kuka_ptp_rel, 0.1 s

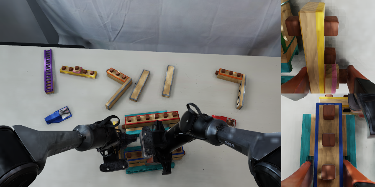R joints 34 105 -51 48 40 -104, 225 -27 58, -9 48 -87, 99 17 -1, 31. L joints -36 110 -51 20 30 110, 267 99 19, 26 4 -97, -17 99 -1, 42. Camera -7 -9 758, 55 3 -83, 5 -100 0

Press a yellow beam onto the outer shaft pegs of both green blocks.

R: PTP_REL {A1 0.22, A2 0.11, A3 -0.11, A4 0.04, A5 -0.07, A6 0.13}
R: GRIP(0.0)
L: GRIP(0.0)
